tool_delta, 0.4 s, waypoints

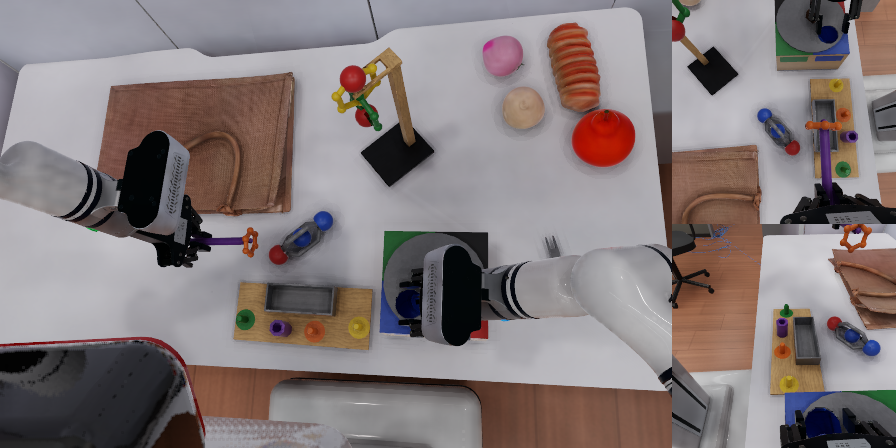R -61 728 83, -64 76 3, 5 0 100, 44. L -324 624 159, 16 99 -1, -6 0 -100, 9. Camera 831, -21 94 26, 98 22 0

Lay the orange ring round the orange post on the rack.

R549510478500513502510 L503501499500501500491
